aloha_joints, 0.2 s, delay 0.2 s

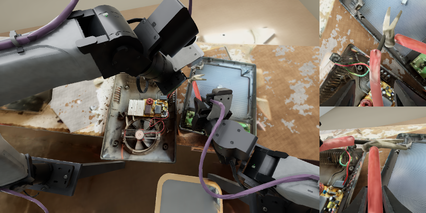R joints 60 96 31 41 36 27, 286 -107 118, 88 34 -33, 29 -94 -20, 14. L joints -54 124 116 -53 -8 0, 331 -20 172, 39 -31 -86, -77 -63 -12, 41. Camera 103 -27 513, 36 11 -93, 12 -99 -7
[-0.947, 2.157, 2.017, -0.920, -0.136, 0.005, 0.46, 1.042, 1.672, 0.541, 0.711, 0.623, 0.470, 0.15]

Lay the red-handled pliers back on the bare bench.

[-0.966, 2.196, 2.005, -0.907, -0.205, -0.069, 0.40, 1.042, 1.672, 0.541, 0.711, 0.621, 0.470, 0.00]
